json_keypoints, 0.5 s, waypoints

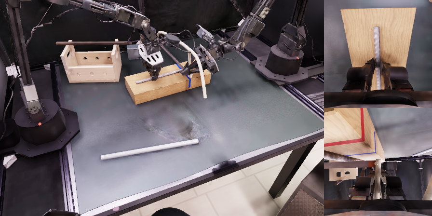R 41 -34 90, 10 92 -38, -99 13 7, 1. L 92 67 63, 0 -14 -99, 100 2 0, 9. Camera -619 305 596, 68 -26 -68, -36 -93 -1
{"right": {"points": [29.6, -144.1, 135.5, 52.0, -35.0, 89.5, 30.9, -32.1, 90.9]}, "left": {"points": [92.1, 83.2, 181.6, 107.0, 67.1, 62.7, 77.7, 66.6, 62.7]}}

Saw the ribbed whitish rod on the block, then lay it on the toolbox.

{"right": {"points": [29.5, -146.3, 140.2, 50.3, -36.9, 94.4, 30.5, -34.4, 95.6]}, "left": {"points": [93.8, 81.1, 178.5, 104.4, 64.0, 59.7, 84.4, 63.5, 59.7]}}
